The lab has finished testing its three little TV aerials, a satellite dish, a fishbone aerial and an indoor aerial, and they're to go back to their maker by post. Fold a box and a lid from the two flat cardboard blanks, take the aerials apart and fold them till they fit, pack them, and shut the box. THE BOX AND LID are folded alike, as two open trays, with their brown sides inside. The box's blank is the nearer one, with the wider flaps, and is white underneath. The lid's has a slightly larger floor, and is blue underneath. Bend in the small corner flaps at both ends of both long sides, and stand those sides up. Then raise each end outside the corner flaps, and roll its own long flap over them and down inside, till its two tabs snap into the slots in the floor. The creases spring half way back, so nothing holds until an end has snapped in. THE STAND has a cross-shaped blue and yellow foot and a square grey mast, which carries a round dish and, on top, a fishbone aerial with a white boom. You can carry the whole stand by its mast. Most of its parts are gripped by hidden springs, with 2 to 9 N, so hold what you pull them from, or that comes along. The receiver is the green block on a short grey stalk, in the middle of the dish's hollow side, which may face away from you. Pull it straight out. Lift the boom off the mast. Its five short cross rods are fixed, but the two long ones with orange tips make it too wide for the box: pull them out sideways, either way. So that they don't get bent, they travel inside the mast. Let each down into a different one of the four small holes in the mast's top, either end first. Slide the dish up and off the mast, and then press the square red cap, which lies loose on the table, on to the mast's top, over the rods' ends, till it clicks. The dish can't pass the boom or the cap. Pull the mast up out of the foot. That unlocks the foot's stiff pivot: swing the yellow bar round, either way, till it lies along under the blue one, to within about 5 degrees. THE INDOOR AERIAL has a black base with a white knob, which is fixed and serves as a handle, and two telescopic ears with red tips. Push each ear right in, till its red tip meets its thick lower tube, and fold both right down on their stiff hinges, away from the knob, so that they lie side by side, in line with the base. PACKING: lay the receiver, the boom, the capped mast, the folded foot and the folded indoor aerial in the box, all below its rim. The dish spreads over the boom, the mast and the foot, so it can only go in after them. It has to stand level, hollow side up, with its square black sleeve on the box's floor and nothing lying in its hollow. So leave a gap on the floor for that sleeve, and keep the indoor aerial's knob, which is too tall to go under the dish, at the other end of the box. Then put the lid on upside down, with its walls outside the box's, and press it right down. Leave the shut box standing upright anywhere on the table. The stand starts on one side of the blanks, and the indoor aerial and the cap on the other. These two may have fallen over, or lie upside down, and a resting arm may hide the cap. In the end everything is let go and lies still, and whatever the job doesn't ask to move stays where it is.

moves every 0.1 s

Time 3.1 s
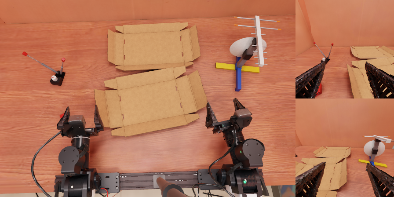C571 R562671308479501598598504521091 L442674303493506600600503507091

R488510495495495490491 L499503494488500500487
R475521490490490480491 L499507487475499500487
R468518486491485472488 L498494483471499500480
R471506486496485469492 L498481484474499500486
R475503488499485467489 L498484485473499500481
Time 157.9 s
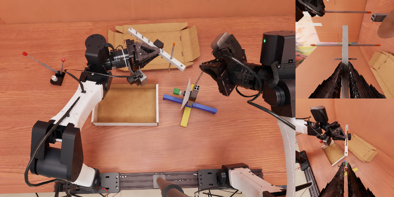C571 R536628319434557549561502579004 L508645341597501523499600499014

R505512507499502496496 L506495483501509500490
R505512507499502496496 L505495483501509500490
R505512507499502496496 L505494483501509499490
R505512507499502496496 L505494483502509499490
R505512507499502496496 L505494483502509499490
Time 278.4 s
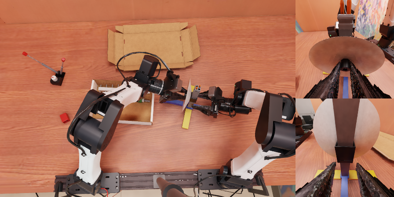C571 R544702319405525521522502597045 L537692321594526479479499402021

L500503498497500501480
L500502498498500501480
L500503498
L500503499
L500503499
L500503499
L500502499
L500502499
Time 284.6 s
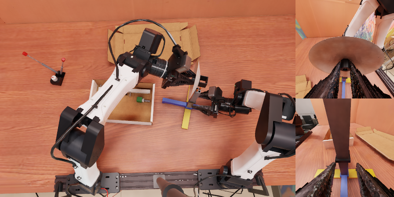C571 R544702319405525521523502597045 L537658322593528478479493402021

L498489502503500497490
L498490502503500497490
L497490502502500498490
L497491501
L497491501
L473488500502500498490
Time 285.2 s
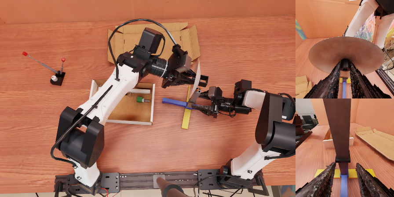C571 R544702319405525521523502597045 L537658322593528478479492403021

L449484499502500498490
L436482496504500498490
L438481493509502498490
L456489488505503506490
L469497488502503515490
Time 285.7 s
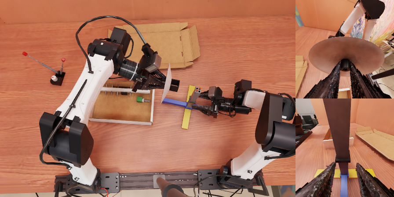C571 R544702319405525521523502597045 L514654317591532476483476404021

R495503499500499499500 L477510486496501524490
R490506498500498498500 L478522485490498531490
R486509495497498498500 L476528483487495537490
R482513490493497498500 L474527480485493540490
R486511489492498499500 L474525476487491542490
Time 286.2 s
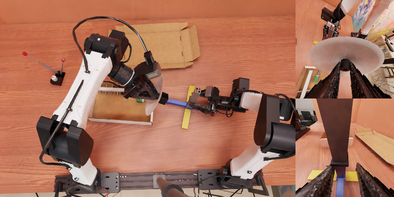C571 R542704320406526521521495598045 L504660308572561468500454411021

R491509490492499499500 L473523475488490543490
R494506491493500500500 L471523474490488544490
R495505492495499500500 L468526474491486546490
R495505492496499500500 L466528473494485547490
R495505492496499499500 L464531471496483547490
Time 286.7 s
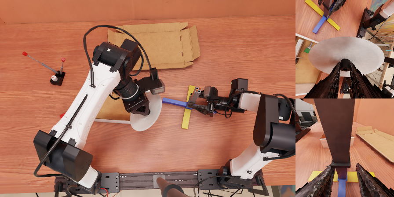C571 R541704320406527521521498598045 L496667296538587467534454418021

R495505492496499499500 L471523481498486535490
R495505492496499500500 L479516491499490523490
R495504492496499500500 L485510498500494514490
R495504492497499500500 L490508498499497509490
R495504492497499500500 L492507497499498507490
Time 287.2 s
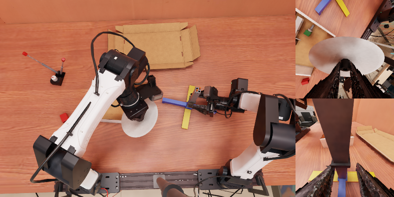C571 R541705320406527521522499598045 L492670294522593470550463422021

R495504492497499500500 L493506496499499506490
R495504492497499500500 L494506496499500505490
R495504492497498500500 L494506496499500505490
R495504492497498500500 L494506496498500504490
R495504493497498500500 L494506496498500504490
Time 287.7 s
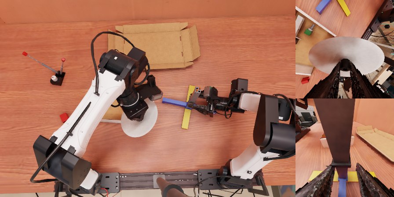C571 R541705320406527521522499598045 L492670294521593470551463422021

R495504494 L494506495498500504490
R495503494 L494506496498500504490
R495503494 L494506496499500504490
R495503494 L494505496499500504490
R495503494 L495505496499500504490
R495503494 L495505496499500504490
R496503495 L495505496499500504490
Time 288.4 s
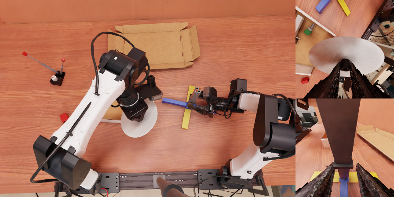C571 R541705319406527520521500598045 L492670294521593470551463422021

R498503497 L495505496499500504490
R499503497 L495505496499500504490
R499503498 L495505496499500504490
R499503498 L495504497499500504490
R499503498 L496503498
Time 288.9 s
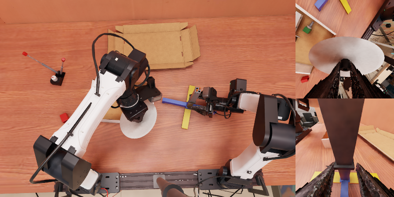C571 R540705319406527519520500598045 L491671293519593469552464423021

R499503498 L498502499
R499503498 L498502499
R499503498 L499501499
R499503498 L499501499
R500503498 L499501499
R500503498
R500502498 L499501499
R500503498
R500503498
R500503498
R500502498
R500502498 L499505496499500502490
R500502498 L498514489499499507490
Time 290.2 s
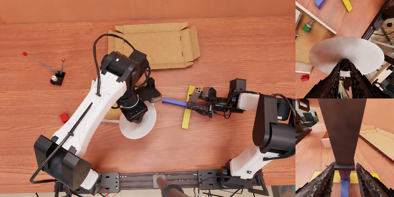C571 R540705319406527519520500598045 L490672292516593468553465423021

R500502498 L496526481500497514490
R500502498 L493536475504495520490
R500502498 L487542472508492524490
R500502499 L480543472511490526490
R500502499 L476539477513489524490
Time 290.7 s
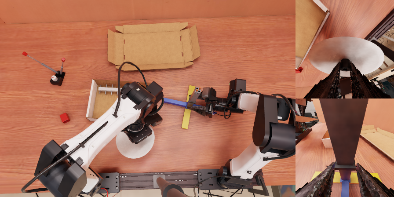C571 R540705319406527519520501598045 L487689277491595470562482423021

R500502499 L477532484514490521490
R500502499 L483521493513492515490
L490510502510494508490
L496503507508495503490
L500501508506497501490
